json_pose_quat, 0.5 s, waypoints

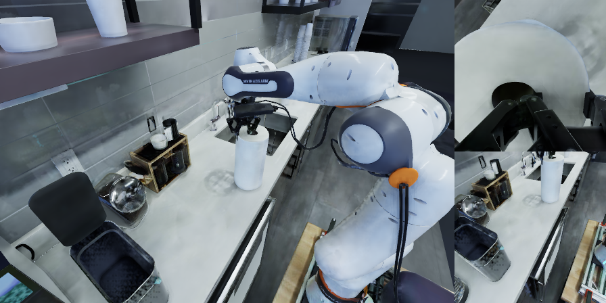R 496 -222 261, -2 2 -100, 70 71 0, 41. Camera 127 423 757, 45 -65 -61, -82 -57 0
{"arm": {"position": [0.496, -0.222, 0.261], "rotation": [0.011, -0.379, -0.925, -0.004], "gripper": 0.041}}

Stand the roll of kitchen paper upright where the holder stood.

{"arm": {"position": [0.496, -0.221, 0.260], "rotation": [0.012, -0.380, -0.925, -0.003], "gripper": 0.063}}
